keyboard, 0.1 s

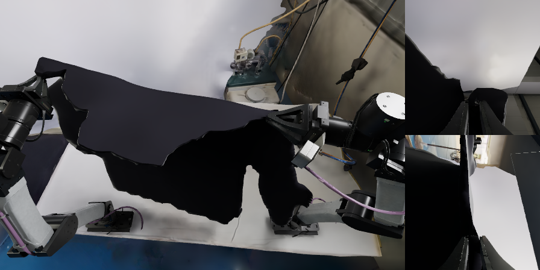R 151 360 270, -96 -1 27, -1 -100 -4, 9. L -416 370 402, -2 -1 100, -3 -100 -1, 9. Camera 992, -1 84 54, 100 1 0

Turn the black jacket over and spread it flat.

R> x9 L> a1 s1 x9
